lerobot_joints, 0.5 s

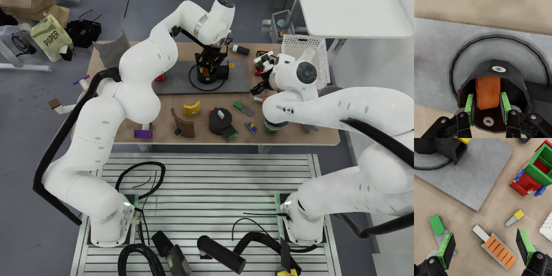R joints 18 -16 4 -156 2 173 -16, 487 -228 120, 52 19 -83, 57 -80 17, 82. L joints -28 49 -15 -54 19 93 -52, 611 11 67, -4 20 -98, 21 -96 -20, 37. Camera -192 25 1009, 43 -2 -91, 0 -100 2
{"right_j1.pos": 18.0, "right_j2.pos": -16.4, "right_j3.pos": 3.9, "right_j4.pos": -156.5, "right_j5.pos": 1.5, "right_j6.pos": 173.3, "right_j7.pos": -16.5, "right_grip.pos": 100, "left_j1.pos": -27.8, "left_j2.pos": 49.5, "left_j3.pos": -15.3, "left_j4.pos": -53.9, "left_j5.pos": 19.0, "left_j6.pos": 93.1, "left_j7.pos": -52.3, "left_grip.pos": 46}

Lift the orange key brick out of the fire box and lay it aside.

{"right_j1.pos": 18.0, "right_j2.pos": -16.4, "right_j3.pos": 3.9, "right_j4.pos": -156.5, "right_j5.pos": 1.5, "right_j6.pos": 173.3, "right_j7.pos": -16.5, "right_grip.pos": 100, "left_j1.pos": -27.7, "left_j2.pos": 49.2, "left_j3.pos": -15.5, "left_j4.pos": -54.9, "left_j5.pos": 19.3, "left_j6.pos": 94.0, "left_j7.pos": -51.1, "left_grip.pos": 45}
